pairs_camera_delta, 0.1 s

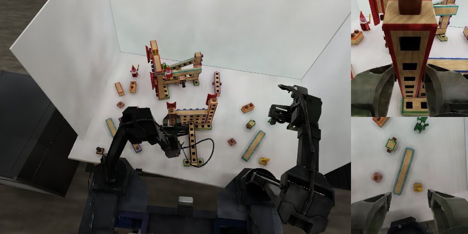R 416 31 828, 8 34 94, 93 31 -19, 55. L -17 -4 1002, -3 -69 73, 100 -4 1, 31. Camera 996, 1 -50 -87

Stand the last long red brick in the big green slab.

R: position x=+0 y=+0 z=+0 grip=+1 | L: position x=+5 y=+0 z=+2 rotation rx=-3.1 ry=+1.0 rz=+1.1 grip=-31
